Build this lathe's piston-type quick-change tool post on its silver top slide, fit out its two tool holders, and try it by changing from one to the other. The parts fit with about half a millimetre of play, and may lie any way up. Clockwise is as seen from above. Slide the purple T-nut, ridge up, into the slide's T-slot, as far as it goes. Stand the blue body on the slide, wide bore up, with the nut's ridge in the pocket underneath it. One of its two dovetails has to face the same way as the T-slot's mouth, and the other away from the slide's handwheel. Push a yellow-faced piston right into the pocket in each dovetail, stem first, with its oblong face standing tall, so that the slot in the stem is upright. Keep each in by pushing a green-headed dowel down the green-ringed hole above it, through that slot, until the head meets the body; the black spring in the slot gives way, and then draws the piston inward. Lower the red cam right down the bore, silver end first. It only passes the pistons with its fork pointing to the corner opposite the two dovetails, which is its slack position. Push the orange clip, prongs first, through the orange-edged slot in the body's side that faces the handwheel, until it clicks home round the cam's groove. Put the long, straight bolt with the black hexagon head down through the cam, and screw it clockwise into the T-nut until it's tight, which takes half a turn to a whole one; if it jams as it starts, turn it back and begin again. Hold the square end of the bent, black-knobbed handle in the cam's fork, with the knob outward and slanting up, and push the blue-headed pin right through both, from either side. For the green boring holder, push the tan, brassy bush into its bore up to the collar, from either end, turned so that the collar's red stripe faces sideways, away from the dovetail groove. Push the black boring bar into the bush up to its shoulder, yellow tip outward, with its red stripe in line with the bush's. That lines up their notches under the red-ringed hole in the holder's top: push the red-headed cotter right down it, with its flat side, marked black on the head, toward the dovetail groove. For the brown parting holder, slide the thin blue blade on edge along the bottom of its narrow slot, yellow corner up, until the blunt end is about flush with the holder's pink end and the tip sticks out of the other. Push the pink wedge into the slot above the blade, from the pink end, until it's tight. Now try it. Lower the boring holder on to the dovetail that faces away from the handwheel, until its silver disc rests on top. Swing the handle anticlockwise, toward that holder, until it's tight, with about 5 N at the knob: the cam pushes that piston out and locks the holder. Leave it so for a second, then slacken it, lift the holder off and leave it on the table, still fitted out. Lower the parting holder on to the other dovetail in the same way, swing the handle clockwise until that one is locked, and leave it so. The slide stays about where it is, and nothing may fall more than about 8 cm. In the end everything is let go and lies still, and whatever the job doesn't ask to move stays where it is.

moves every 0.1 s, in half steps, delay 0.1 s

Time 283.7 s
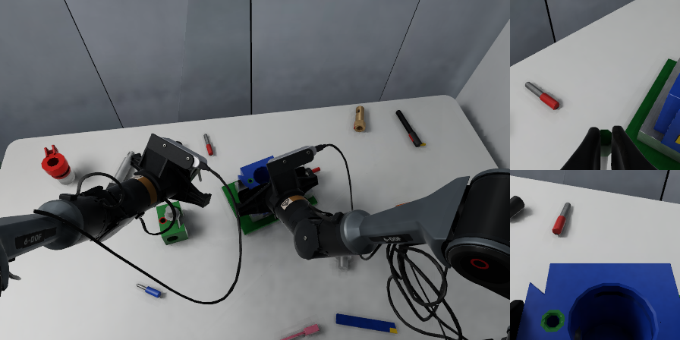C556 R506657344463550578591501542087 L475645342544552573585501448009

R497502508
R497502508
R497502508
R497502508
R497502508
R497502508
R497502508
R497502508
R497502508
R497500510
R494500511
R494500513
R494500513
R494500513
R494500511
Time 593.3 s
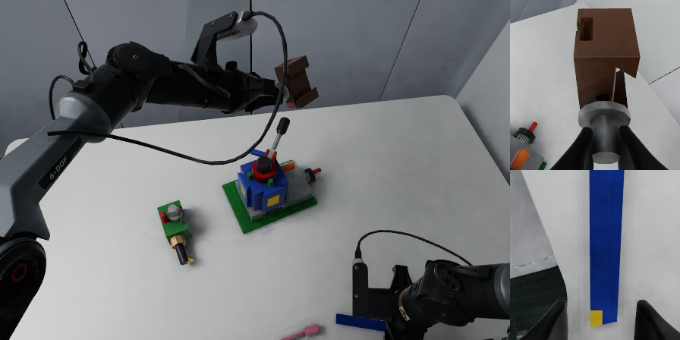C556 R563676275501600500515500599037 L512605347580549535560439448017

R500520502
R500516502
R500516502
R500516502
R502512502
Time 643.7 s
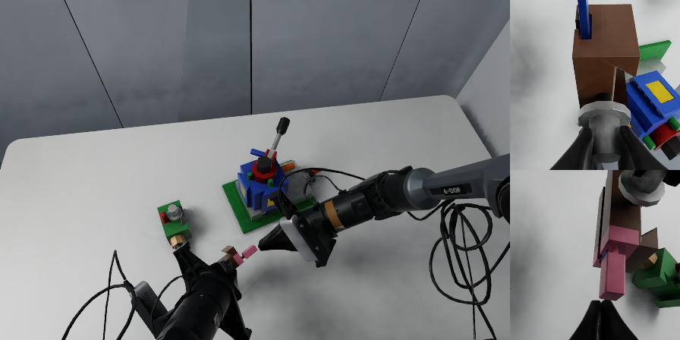C556 R505658307418556487446432549000 L492648294520571568443452566017

R513504524504506497500 L494504497
R513504524504506497500 L496504497
R511502522504506497500 L496504497
R506502515504504497500 L496502497
R505504511504502497500
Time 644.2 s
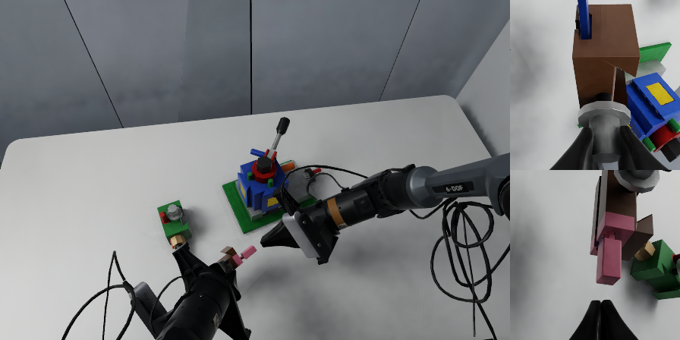C556 R507658309418556489447432550000 L492648293519571568442452566017

R503502506
hold
hold
hold
hold
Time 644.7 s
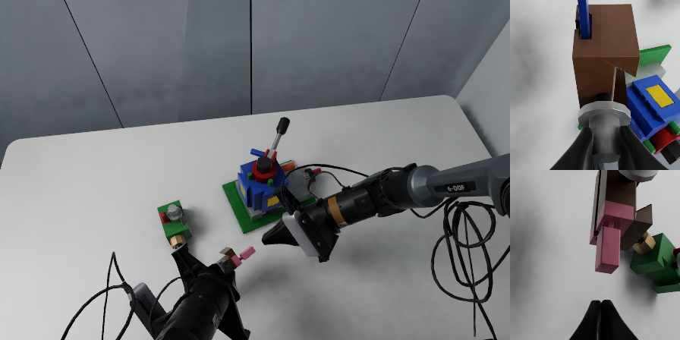C556 R507658310419557490446432549000 L492648293519571567442452566017

L509478491492498499490
L517456480484496496490
L538462471476492487490
L555480467471488478490
L569502465467484471490
L580512460466484467490
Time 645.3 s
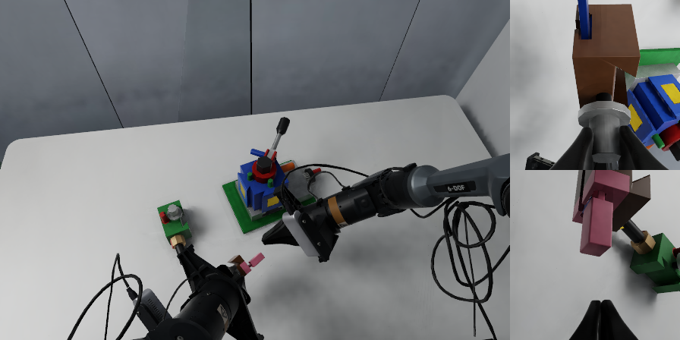C556 R507658310419557490446432549000 L497644289520578559435466568017

L582522460466484465490
L580524462467482463490
L558516475477486473490
L542526485485490480490
L531532492490494485490
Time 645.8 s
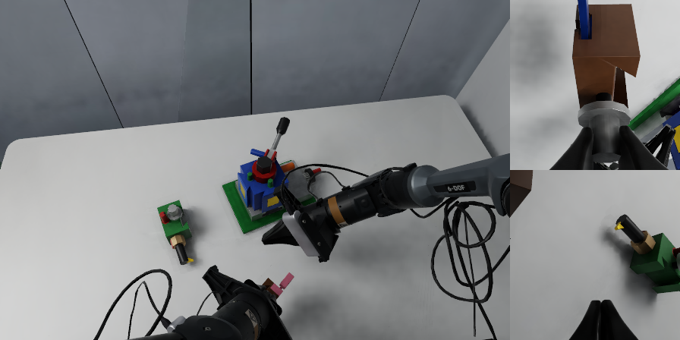C556 R507658310419557490446432549000 L508648282529584546424491565017

L527538495492496487490
L523536495494498487490
L516530498495498491490
L512524500495498493490
L508520499497498496490
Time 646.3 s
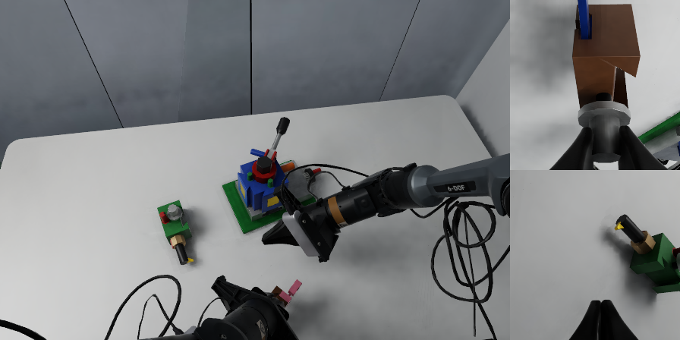C556 R507658310419557490446432549000 L512655281533584544422499562017

L506520499
L504522501
L504522501
L504518501
L504512501
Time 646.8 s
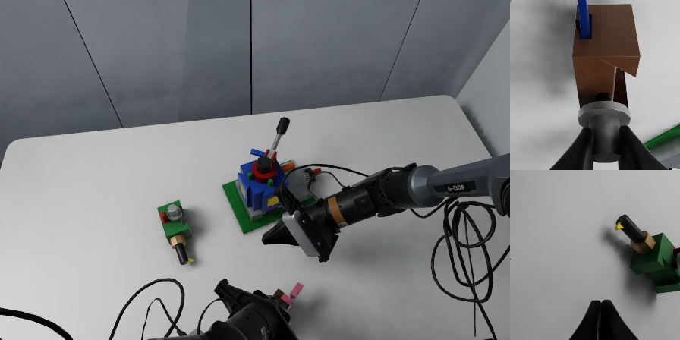C556 R507658310419557490446432549000 L512658281534583543422500562017

L502508500
L502506498
L502506498
L502506500
hold
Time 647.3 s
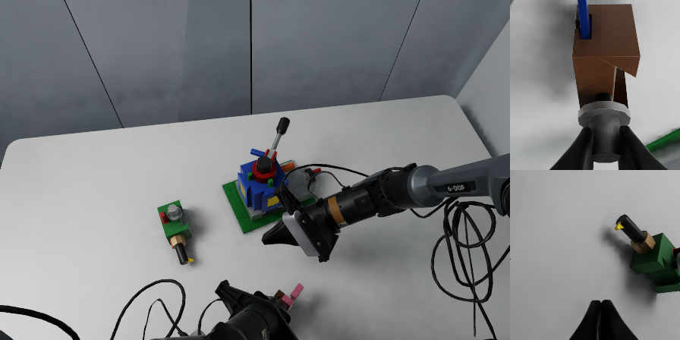C556 R507658310419557490446432549000 L513659281535583543422500562017

hold
hold
hold
hold
L500502500
L500504500
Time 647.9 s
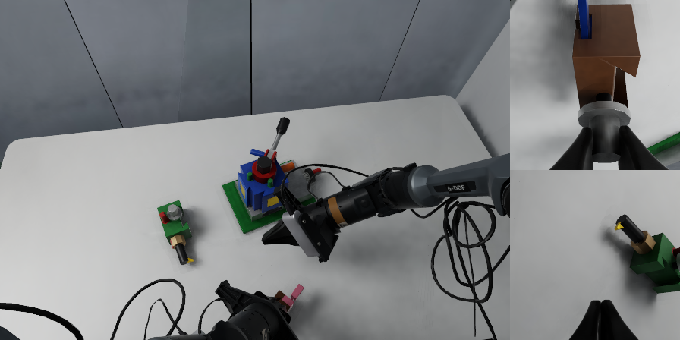C556 R507658310419557490446432549000 L513659281535584542422501562017

L500506500
L498508500
L498510500
L498510500500498500490
L498508502
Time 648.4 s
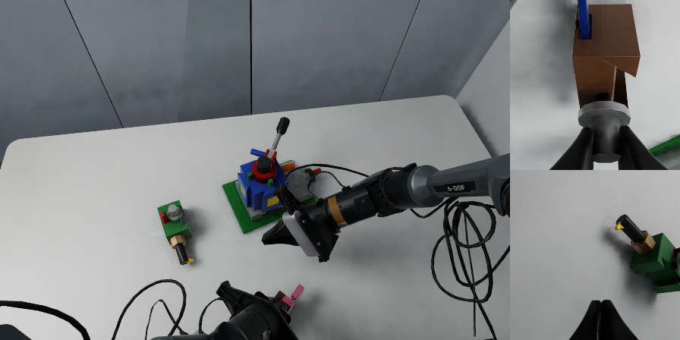C556 R507658310419557490446432549000 L513661281535583542422501562017

L498508502
L498506502
L496504499
L496502499
L496502499
